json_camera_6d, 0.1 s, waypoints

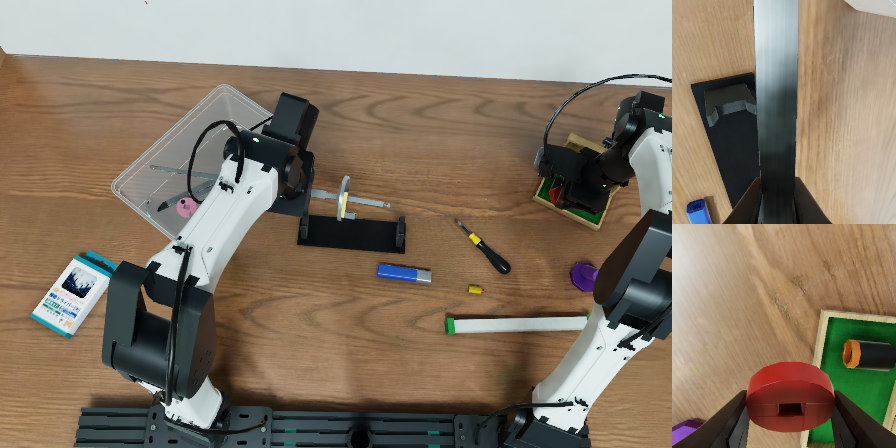R 422 -52 939, -15 29 95, 40 -86 32, 38. L -65 -58 866, 10 9 99, 18 -98 7, 14. Camera 933, 2 -41 -91
{"right": {"position": [0.422, -0.052, 0.939], "rotation": [-0.905, -0.425, -0.015, 0.398, -0.859, 0.322], "gripper": 0.038}, "left": {"position": [-0.065, -0.058, 0.866], "rotation": [-0.979, -0.167, 0.113, 0.175, -0.982, 0.070], "gripper": 0.014}}

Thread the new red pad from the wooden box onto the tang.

{"right": {"position": [0.362, -0.055, 0.907], "rotation": [-0.871, -0.391, -0.299, 0.315, -0.910, 0.270], "gripper": 0.025}, "left": {"position": [-0.065, -0.059, 0.865], "rotation": [-0.979, -0.169, 0.117, 0.178, -0.982, 0.065], "gripper": 0.000}}
